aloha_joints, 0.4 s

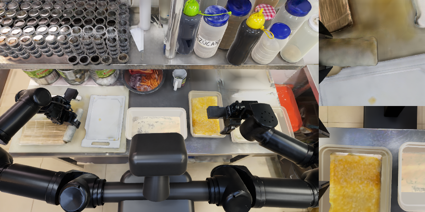R joints 48 -86 -45 -148 -9 54 78, 291 -314 170, 0 14 -99, 100 0 1, 68. L joints 73 102 63 -99 124 78 32, 328 421 82, -2 1 -100, -24 -97 0, 39. Camera -16 3 1067, 41 -2 -91, -1 -100 2
[1.267, 1.782, 1.094, -1.730, 2.169, 1.359, 0.557, 0.37, 0.834, -1.499, -0.787, -2.583, -0.165, 0.937, 1.359, 0.63]

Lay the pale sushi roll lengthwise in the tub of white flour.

[1.133, 1.826, 1.108, -1.745, 2.413, 1.479, 0.750, 0.34, 0.834, -1.499, -0.787, -2.583, -0.165, 0.937, 1.359, 0.64]
